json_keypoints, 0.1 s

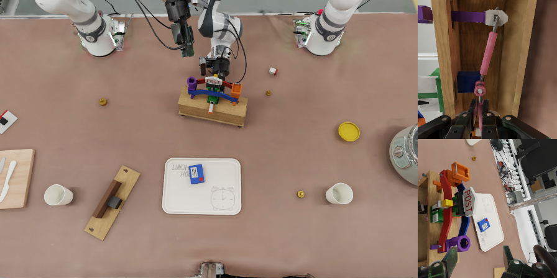R 282 -73 302, 80 20 -56, 60 -23 77, 60. L 333 48 71, 99 0 -13, -13 -4 -99, 8. Camera 852 20 1050, -33 -2 -94, -1 100 -2
{"right": {"points": [186.0, -96.4, 370.0, 258.5, -63.8, 271.7, 306.0, -81.8, 333.0]}, "left": {"points": [213.6, 48.2, 87.0, 330.8, 47.4, 57.5, 334.4, 48.5, 85.1]}}

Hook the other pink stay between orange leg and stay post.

{"right": {"points": [186.1, -96.4, 370.0, 258.5, -63.8, 271.6, 306.2, -81.8, 333.1]}, "left": {"points": [216.0, 48.8, 85.9, 333.9, 47.7, 61.2, 336.3, 48.3, 81.1]}}
